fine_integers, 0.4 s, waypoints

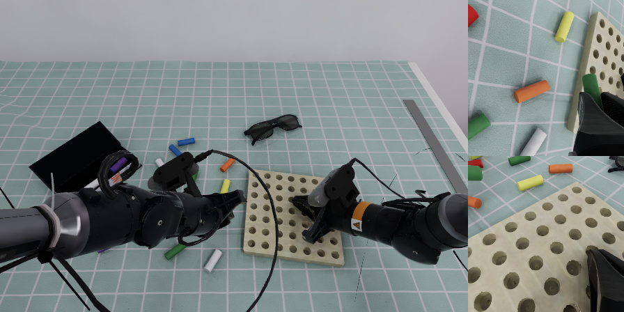R 332 -113 25, 58 60 -55, 72 -70 -1, 0. L 283 38 71, 43 -44 -79, 15 -83 54, 12. Camera 25 32 554, 63 -2 -78, -2 -100 2
33182,-11321,2527,-22879,-9632,-12222,0,28290,3781,7077,25311,3649,5201,1165

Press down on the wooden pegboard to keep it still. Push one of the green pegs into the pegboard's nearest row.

32896,-11507,2131,-23082,-9670,-11929,0,27165,1094,7935,24750,7629,1915,0
